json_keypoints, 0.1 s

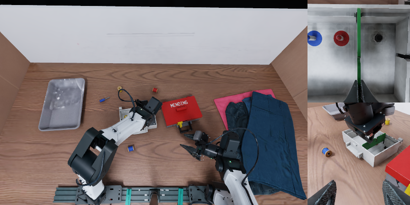R 216 -128 151, 42 86 -28, 90 -44 -3, 47. L 348 58 57, 35 5 -94, 17 -99 0, 2. Camera 41 18 876, 45 -1 -89, 0 -100 1
{"right": {"points": [165.7, -231.3, 184.3, 186.1, -112.7, 152.0, 246.0, -142.4, 149.9]}, "left": {"points": [306.7, 51.6, 169.5, 350.2, 47.3, 57.2, 346.5, 69.0, 57.1]}}

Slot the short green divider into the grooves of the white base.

{"right": {"points": [165.8, -231.1, 184.6, 185.6, -112.4, 152.1, 246.4, -142.5, 150.1]}, "left": {"points": [305.9, 52.1, 155.2, 346.8, 50.6, 41.9, 343.5, 70.3, 42.2]}}
